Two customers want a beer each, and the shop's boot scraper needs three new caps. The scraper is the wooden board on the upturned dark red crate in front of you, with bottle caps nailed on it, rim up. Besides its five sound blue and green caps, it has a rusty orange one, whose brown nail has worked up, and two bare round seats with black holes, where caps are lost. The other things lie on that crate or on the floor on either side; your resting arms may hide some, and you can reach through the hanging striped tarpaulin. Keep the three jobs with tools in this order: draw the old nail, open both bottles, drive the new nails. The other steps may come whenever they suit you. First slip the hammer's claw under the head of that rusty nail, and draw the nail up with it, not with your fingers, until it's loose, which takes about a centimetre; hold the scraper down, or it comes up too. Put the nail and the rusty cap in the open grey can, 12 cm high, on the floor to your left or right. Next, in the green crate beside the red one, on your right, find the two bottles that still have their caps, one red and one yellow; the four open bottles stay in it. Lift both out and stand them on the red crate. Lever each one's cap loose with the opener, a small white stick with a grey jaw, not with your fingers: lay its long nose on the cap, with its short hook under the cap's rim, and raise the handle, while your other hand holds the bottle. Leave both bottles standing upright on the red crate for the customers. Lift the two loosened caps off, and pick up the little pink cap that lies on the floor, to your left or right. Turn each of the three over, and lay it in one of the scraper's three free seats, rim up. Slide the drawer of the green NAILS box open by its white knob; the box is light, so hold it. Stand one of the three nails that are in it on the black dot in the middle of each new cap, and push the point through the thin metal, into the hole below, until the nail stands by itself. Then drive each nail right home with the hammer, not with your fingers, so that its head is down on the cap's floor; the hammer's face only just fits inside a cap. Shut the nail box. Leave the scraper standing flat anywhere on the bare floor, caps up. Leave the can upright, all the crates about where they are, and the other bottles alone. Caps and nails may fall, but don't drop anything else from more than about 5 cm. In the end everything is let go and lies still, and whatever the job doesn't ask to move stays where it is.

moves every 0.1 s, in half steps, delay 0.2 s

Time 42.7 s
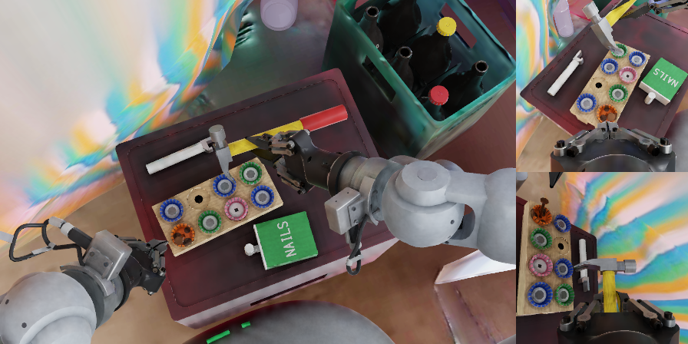C575 R496731326435560547486430570018e632663274 L466736288528587541583499445000e371639213

R516506531460548510490
R515506529460548508490 Le512470508
R528522526450554507490e456406560 Le516460511
R537530525443558505490e460424547
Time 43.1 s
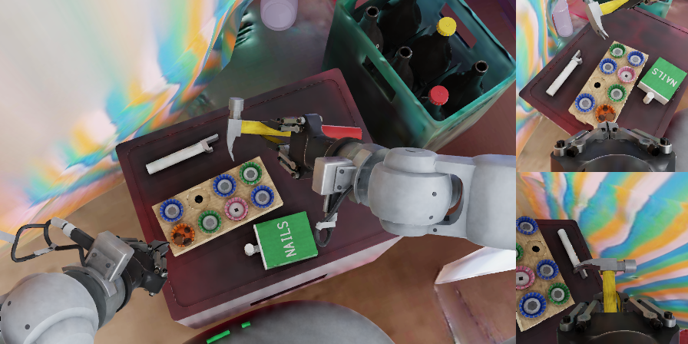C575 R498731332445568549516451586018e627660281 L465736288528587541583500444000e373633215

R533518530445558505490e465446536
R522514533450554509490e469462531
R514516533456550510490 Le514468508
R509528525474530505490 Le518462511
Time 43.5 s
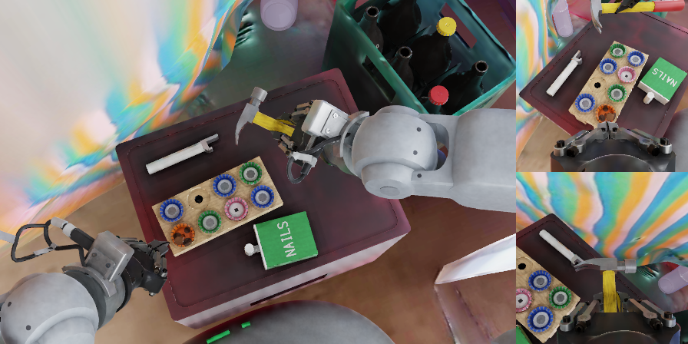C575 R504737335458583536551488585018e621649289 L465736288528587541583500444000e375628217

R501536519491512502490
R498554506498504501490e478486521
R499564502e473486524
R506574502 Le512478508
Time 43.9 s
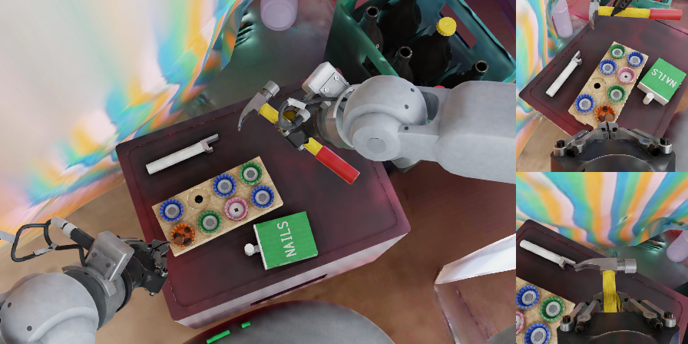C575 R505745338461586532563500578018e617647294 L465736288528587541583500444000e378623218

R501576502 Le514474508
R502552501
R499524502
R496508507e485484508
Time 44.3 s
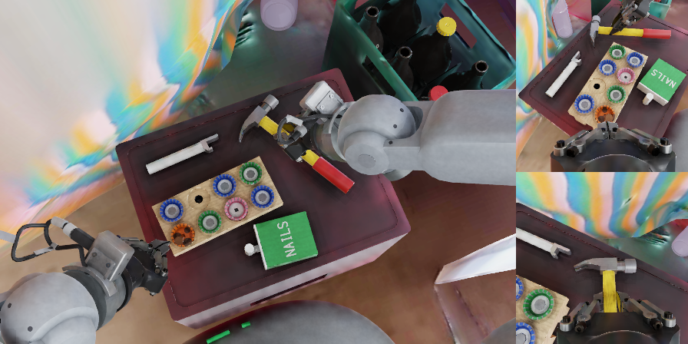C575 R506759337462587531563500578018e612647298 L465736288528587541583500444000e379621218

R496506505e485482508 Le509486505
R501502502 Le509486505
R501500504
hold
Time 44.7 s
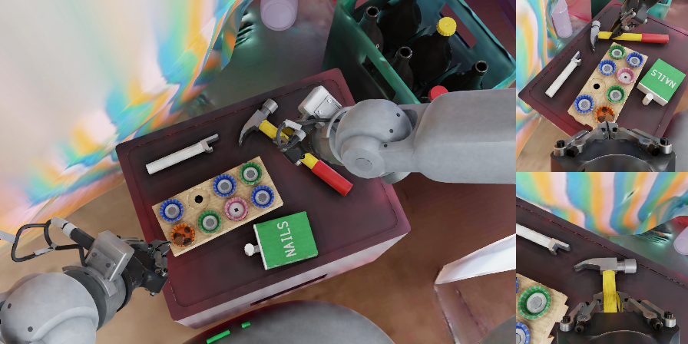C575 R505760338461587532562499578018e610646299 L465736288528587541583500444000e380620219

hold
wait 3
R501500502500502500520 L500500500500500500540
R501500502500502500520 L500500500500500500540
R499500502500500500516 L500500500500500500535
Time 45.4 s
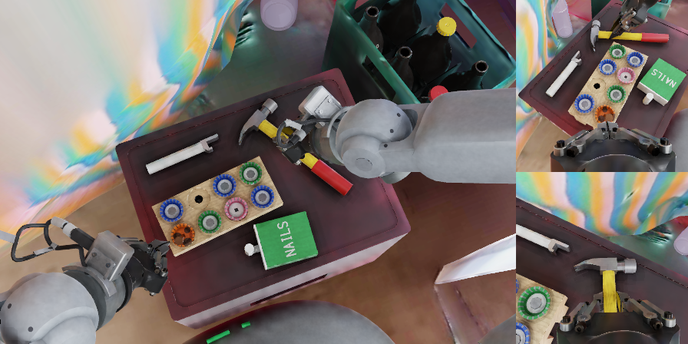C575 R505760338461586532563500578019e610646299 L465736288528587541583500444008e380619219

R499500498500500500505 L500500500500500500516
L500500500500500500505
R499498496
R497498495
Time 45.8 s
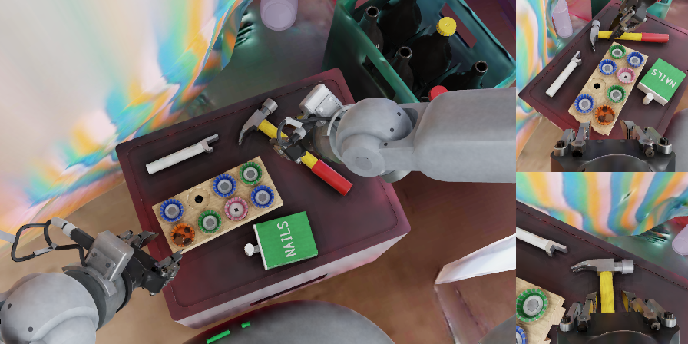C575 R506760339461586533564499577036e610645299 L465736288528587541583500444043e380619219

R497500495
R497500495
R505482489 L501504502
R513464483 L503508505
R541448487498504506500 L504516507
R567442492500508508500 L503518511
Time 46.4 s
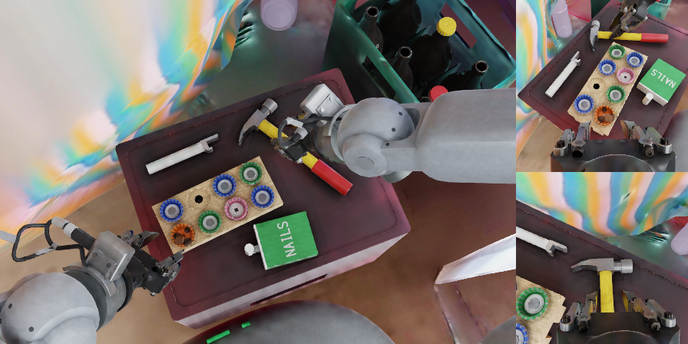C575 R507757338462586533563499577036e614646295 L466737288528587541583499444043e380619220

R596462514503516513500e606542374 L505518512
R610482529503520519500e602576352 L505518512
R626506531505520518500 L508528517
R628514534510518517500 L511538522
